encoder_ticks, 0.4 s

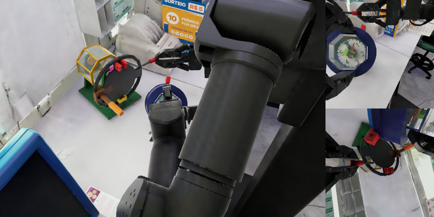R joints -20 -56 93 -122 21 45 -51, 332 -113 184, 93 35 -13, 20 -19 96, 16. L joints -4 64 -63 -127 -57 4 -18, 220 31 127, 32 -69 -65, -40 53 -75, 92. Camera -21 596 847, 27 -58 -77, -90 -43 0
1825,1409,3105,661,2284,2564,1469,16,2006,2771,1333,603,1401,2091,1840,92

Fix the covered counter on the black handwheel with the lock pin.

1825,1409,3105,661,2284,2564,1469,0,2108,2771,1325,657,1350,2184,2120,81
